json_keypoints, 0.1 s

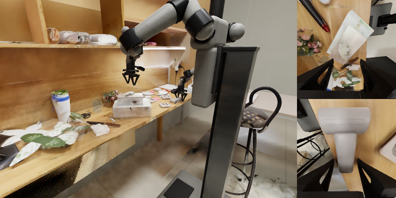R 340 -379 18, 0 -1 -100, 98 -21 0, 63. L 460 106 234, 1 0 -100, -99 14 -1, 73. Camera -285 767 456, 63 -71 -33, -75 -66 0
{"right": {"points": [340.2, -378.1, 138.1, 299.5, -370.2, 18.0, 381.1, -387.7, 18.2]}, "left": {"points": [459.2, 105.5, 353.7, 413.7, 112.6, 233.5, 506.2, 99.6, 234.0]}}

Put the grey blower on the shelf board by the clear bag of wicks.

{"right": {"points": [340.3, -377.8, 138.0, 318.9, -374.0, 17.9, 361.9, -383.2, 18.0]}, "left": {"points": [459.2, 105.5, 353.7, 413.5, 112.7, 233.5, 506.5, 99.6, 234.0]}}
